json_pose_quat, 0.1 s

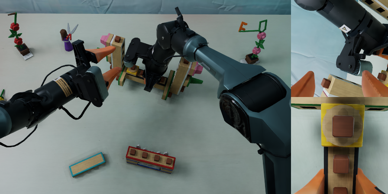R 419 -41 51, 9 19 -98, 95 -32 2, 31. L 363 60 210, 68 -71 -17, -42 -18 -89, 55. Camera -11 -3 706, 48 -3 -88, -2 -100 2
{"right": {"position": [0.419, -0.041, 0.051], "rotation": [0.054, -0.808, -0.580, -0.092], "gripper": 0.031}, "left": {"position": [0.363, 0.060, 0.210], "rotation": [0.103, -0.434, 0.631, -0.635], "gripper": 0.055}}

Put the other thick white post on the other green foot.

{"right": {"position": [0.403, -0.049, 0.025], "rotation": [0.049, -0.796, -0.601, -0.051], "gripper": 0.000}, "left": {"rotation": [0.103, -0.435, 0.631, -0.635], "gripper": 0.053}}
